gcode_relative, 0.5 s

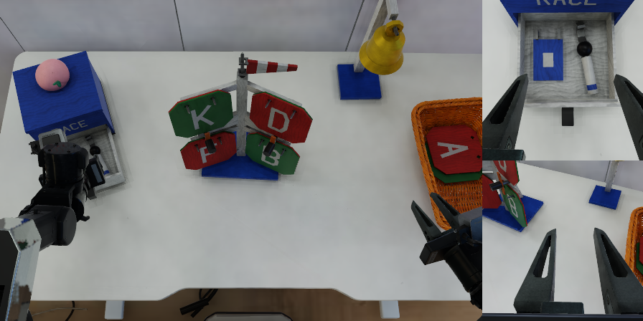R 259 -279 270, 89 36 -27, 38 -93 -1, 34. L 391 349 124, 67 22 -71, 31 -95 0, 78. Camera 39 25 1035, 36 0 -93, -1 -100 0

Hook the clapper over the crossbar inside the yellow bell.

T1 G91 G1 X0.0 Y0.0 Z0.0 A0.0 B0.0 C0.0 S34.3
T2 G91 G1 X39.3 Y-19.0 Z-55.6 A-4.5 B13.2 C8.3 S32.3
